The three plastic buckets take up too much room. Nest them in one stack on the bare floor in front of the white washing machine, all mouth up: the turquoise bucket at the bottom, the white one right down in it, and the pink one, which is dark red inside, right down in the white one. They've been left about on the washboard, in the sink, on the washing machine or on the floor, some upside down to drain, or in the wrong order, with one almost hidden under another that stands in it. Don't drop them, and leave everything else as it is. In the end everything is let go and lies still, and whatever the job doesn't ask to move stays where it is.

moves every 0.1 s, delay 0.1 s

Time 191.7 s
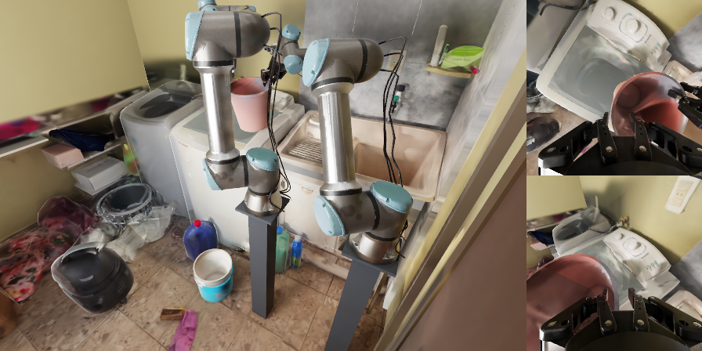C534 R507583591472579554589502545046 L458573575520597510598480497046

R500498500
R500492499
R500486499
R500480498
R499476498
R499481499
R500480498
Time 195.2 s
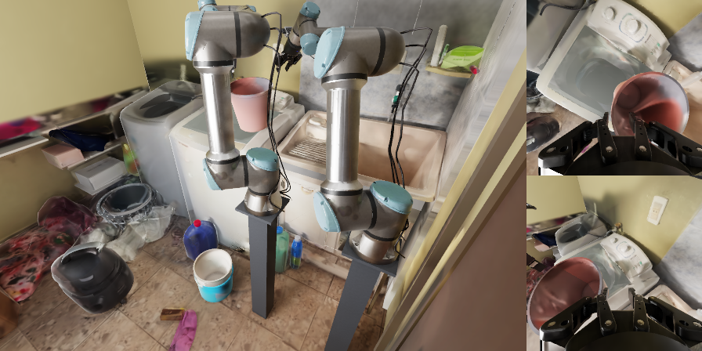C534 R524564583472579554589501545046 L458573575520597510598480497046

R504500498
R504500498
R504500498
R504499498
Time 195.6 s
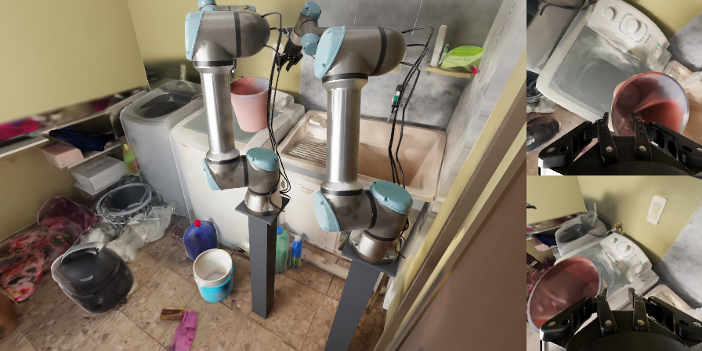C534 R525564582472579554589501545046 L458573575520597510598480497046

R504499498
R504499498
R504500498
R504500498
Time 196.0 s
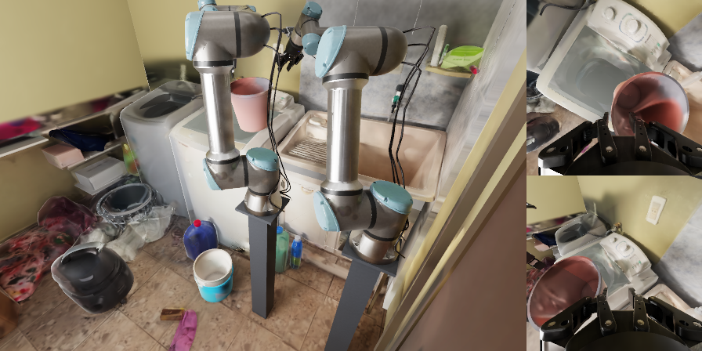C534 R526564582472579554589501545046 L458573575520597510598480497046

R504500498
R503500498
R502500499
hold
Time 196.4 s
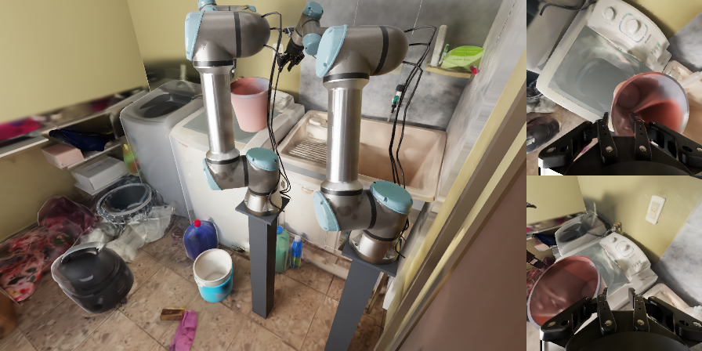C534 R527564581472579554589501545046 L458573575520597510598480497046

hold
hold
L500505499500500499492
L499509499501500499492
L499513498501500498492
